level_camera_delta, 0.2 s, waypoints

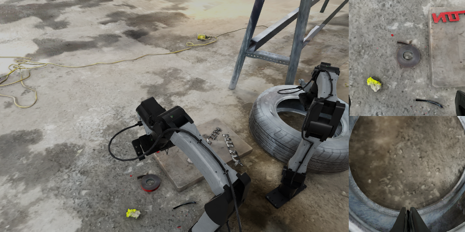R 635 682 905, 13 95 30, 99 -16 6, 5. L -77 607 573, -26 86 43, 86 1 51, 98. Camera 916, 0 63 78, 100 0 0

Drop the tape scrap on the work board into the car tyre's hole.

R550522518500511500519
